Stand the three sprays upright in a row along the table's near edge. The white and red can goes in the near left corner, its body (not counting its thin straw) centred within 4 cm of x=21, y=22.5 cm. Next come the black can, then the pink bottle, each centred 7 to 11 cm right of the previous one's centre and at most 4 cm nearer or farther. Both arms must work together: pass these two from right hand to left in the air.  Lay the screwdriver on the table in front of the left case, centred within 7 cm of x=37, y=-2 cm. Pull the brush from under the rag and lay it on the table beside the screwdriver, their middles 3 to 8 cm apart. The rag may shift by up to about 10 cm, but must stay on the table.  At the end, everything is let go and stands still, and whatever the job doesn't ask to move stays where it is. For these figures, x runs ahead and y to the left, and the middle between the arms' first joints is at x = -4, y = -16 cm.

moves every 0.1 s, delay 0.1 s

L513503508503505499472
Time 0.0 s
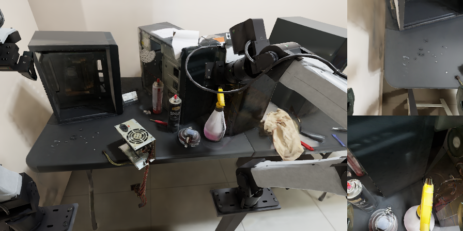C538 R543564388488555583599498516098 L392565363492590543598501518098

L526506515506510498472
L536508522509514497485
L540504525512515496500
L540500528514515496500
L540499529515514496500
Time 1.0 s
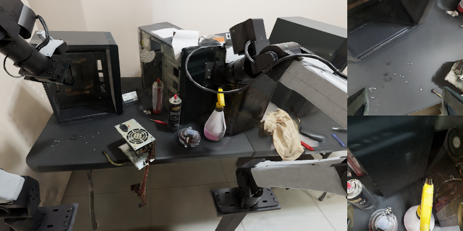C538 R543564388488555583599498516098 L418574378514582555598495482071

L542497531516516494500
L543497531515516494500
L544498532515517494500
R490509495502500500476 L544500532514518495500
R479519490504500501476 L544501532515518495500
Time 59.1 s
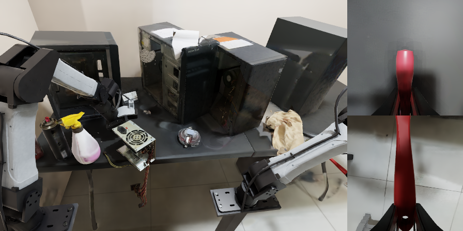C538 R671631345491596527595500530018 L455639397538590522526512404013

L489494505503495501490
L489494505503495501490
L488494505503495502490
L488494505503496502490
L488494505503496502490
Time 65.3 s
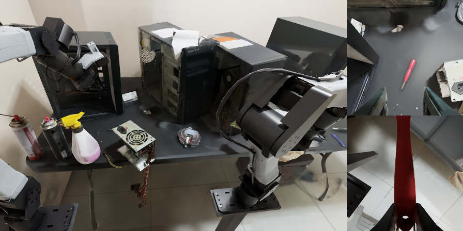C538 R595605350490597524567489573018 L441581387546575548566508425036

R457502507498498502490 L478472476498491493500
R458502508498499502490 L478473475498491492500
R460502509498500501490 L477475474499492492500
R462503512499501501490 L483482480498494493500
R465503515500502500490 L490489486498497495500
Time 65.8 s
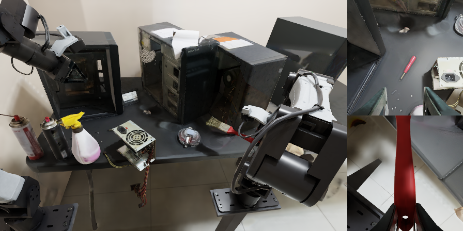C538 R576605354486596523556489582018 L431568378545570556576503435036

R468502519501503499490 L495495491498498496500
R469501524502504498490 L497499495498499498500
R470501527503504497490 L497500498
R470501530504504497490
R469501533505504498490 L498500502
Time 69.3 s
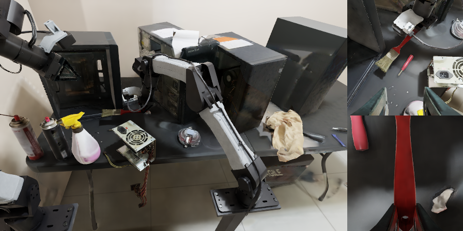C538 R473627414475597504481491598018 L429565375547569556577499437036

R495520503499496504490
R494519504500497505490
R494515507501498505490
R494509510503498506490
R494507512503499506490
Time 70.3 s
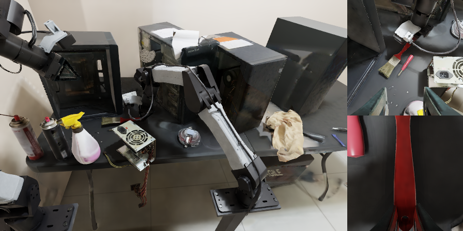C538 R472637413471596498478496597018 L429565375547569556577499437036

R496497509503499503490
R496496508503499503490
R497496508503499503490
R497496508503499503490
R497497507503499503490
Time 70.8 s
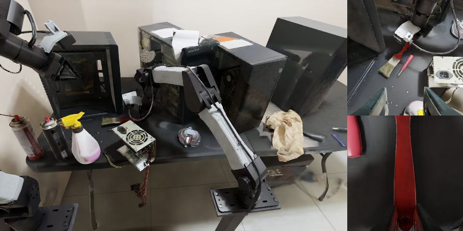C538 R471638414470595498478495597018 L429565375547569556577499437036

R498497505
R498498502
hold
R500498499
R500497499
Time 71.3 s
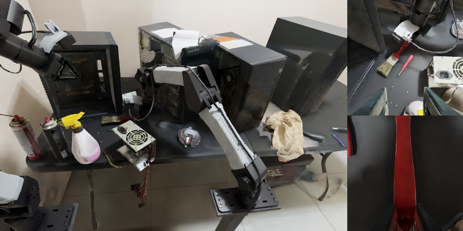C538 R471638415468595500477492597018 L429565375547569556577499437036

R500497499
R500497499
R500496500
R499495501
R499495501
R499497500
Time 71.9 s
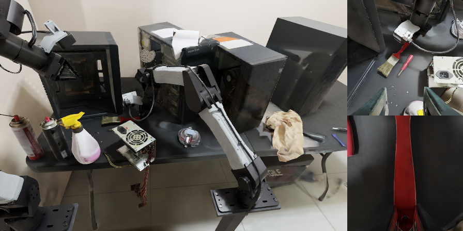C538 R471638415468595500477492597018 L429565375547569556577499437036

hold
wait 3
R500504500
R500507500
R500508500
R500508499
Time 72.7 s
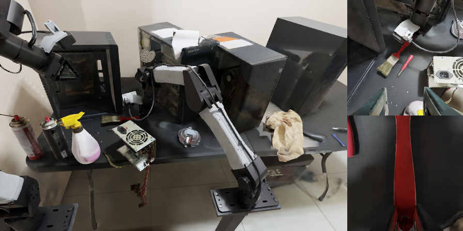C538 R471637415468595500477492597018 L429565375547569556577499437036

R500507499499500499517
R500506499499500499517
R500506499499500499514
R500506500
R500506500
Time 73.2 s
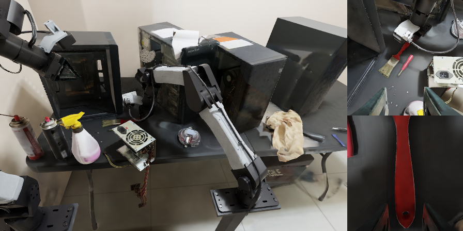C538 R471638415468595501477492597033 L429565375547569556577499437036

R501506500
R502482500503504501500
R504458500506509502500
R505436498509512504500
R506419500513515505500
R503439500510512504500
R503470499505508501500
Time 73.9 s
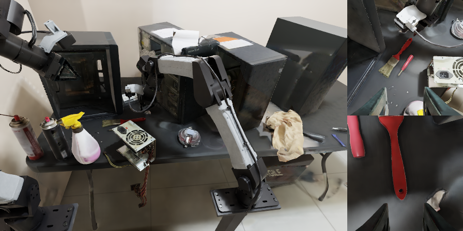C538 R472619415463592511487483598033 L429565375547569556577499437036

R503501498500505497500
R505515499498504495500
R504515499499503495500
R504515499499503496500
R503514499499502496500
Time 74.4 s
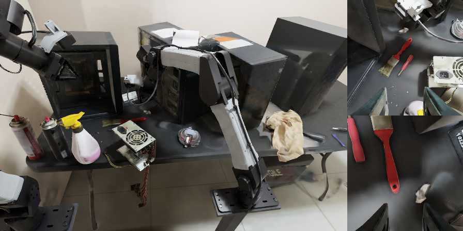C538 R472612415462591516492479597033 L429565375547569556577499437036

R501512499499501497500
R500508500
R499504500
hold
hold
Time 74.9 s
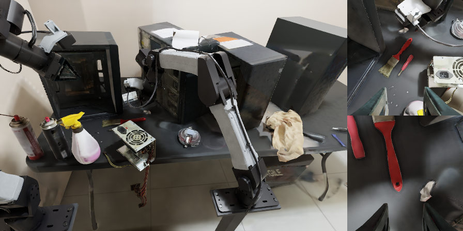C538 R473616415466593516492480598033 L429565375547569556577499437036

hold
hold
hold
hold
hold
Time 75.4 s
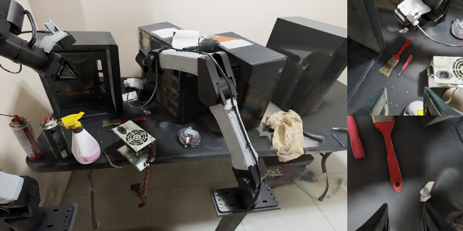C538 R473616415466592516493480598033 L429565375547569556577499437036

hold
hold
hold
hold
hold
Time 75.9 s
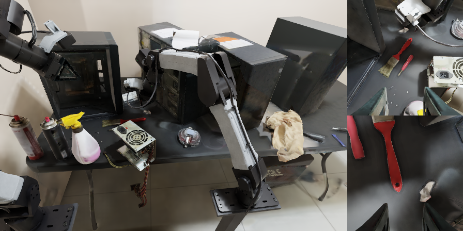C538 R473616415466592516492480598033 L429565375547569556577499437036

done
